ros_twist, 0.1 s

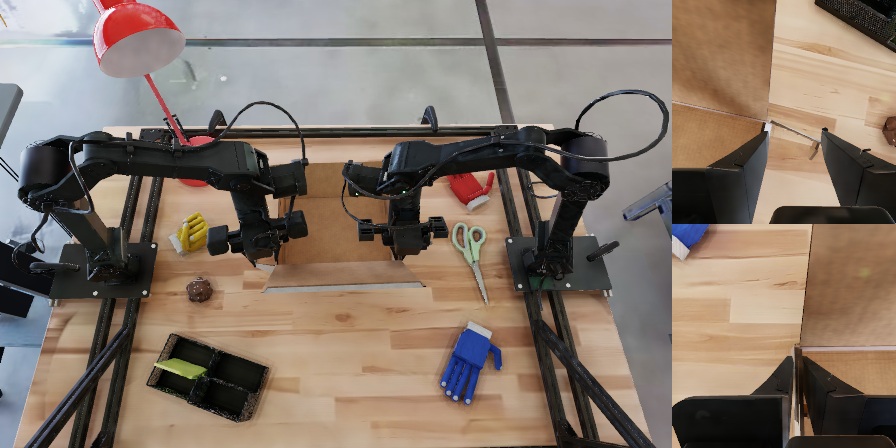R 8 -139 72, -47 -3 -88, -2 100 -2, 5. L -3 139 98, -45 -7 -89, -22 98 3, 37. Camera -253 8 834, 40 -2 -92, -2 -100 1

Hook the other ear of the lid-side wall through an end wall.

right_twist: {linear: {x: 0.000, y: 0.000, z: 0.000}, angular: {x: 0.00, y: 0.00, z: 0.00}}
right_gripper: {position: 0.000}
left_twist: {linear: {x: -0.015, y: -0.025, z: 0.000}, angular: {x: -0.02, y: -0.01, z: 0.66}}
left_gripper: {position: 0.050}
